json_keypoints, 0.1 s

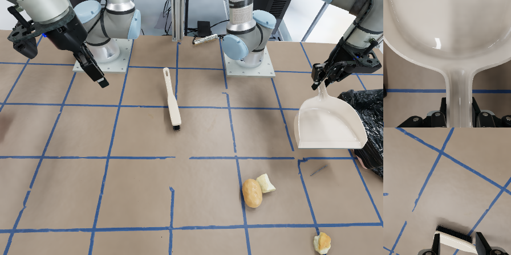R 440 -197 301, 5 22 -97, -86 -48 -16, 45. L 356 513 205, 7 0 -100, 1 -100 0, 30. Camera 818 18 705, -49 6 -87, 2 100 6
{"right": {"points": [433.0, -224.0, 417.6, 467.5, -181.6, 306.0, 411.6, -213.0, 295.7]}, "left": {"points": [347.8, 512.1, 324.9, 356.6, 487.3, 205.1, 356.3, 537.7, 205.3]}}

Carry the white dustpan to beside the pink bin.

{"right": {"points": [432.9, -224.0, 417.7, 467.4, -181.6, 306.1, 411.5, -213.0, 295.8]}, "left": {"points": [338.7, 565.6, 324.6, 348.2, 556.9, 204.9, 346.2, 576.8, 204.9]}}
